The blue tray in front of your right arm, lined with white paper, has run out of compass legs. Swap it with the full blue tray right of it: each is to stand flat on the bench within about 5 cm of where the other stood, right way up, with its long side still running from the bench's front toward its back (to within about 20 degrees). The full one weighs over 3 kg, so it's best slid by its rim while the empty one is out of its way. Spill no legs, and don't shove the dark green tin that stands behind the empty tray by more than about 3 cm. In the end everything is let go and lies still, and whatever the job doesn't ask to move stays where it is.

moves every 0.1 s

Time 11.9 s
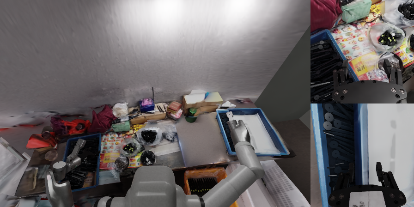C547 R665763415550577539585447497043e616689316 L395745368534559573592494463070e394743255

R478470503503499501500
R473466503503498502500
R464479504505497508500
R458493504507496513500
R471518506506497515500
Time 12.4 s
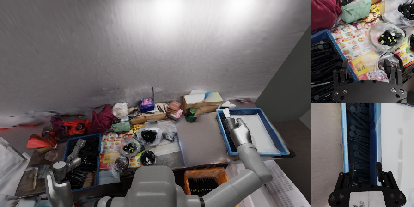C547 R648754418538579548591458497043e619687309 L395745368534559573592494463070e394743255

R485535511505498516500
R499545508501500513500
R503542509500500510500
R502532507501500507500e494518512
R503525504500500505500e495516508
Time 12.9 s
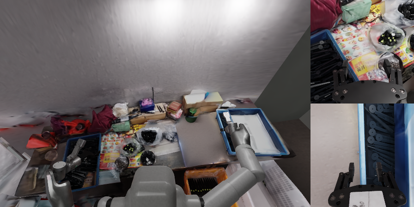C547 R647772422521583552597478496043e617693314 L395745368534559573592494463070e394743255

R500513503500500503500
R500504502
R498499502
R498499502
R498499501
R498499501
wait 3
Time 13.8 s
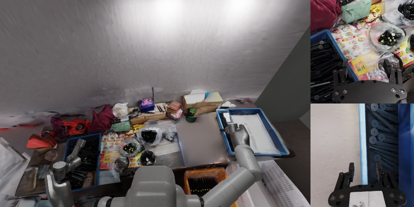C547 R647774423520583552598479496043e617696315 L395745368534559573592494463070e394743255

R501508501500500501488
R503517502500500501488
R505521500500500500491
R505521499
R504513498
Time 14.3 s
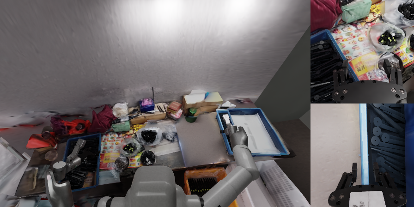C547 R648781424519583553598480496031e615699317 L395745368534559573592494463070e394743255

R502506498
hold
hold
hold
R501501500499500500486
R501501500499500500486
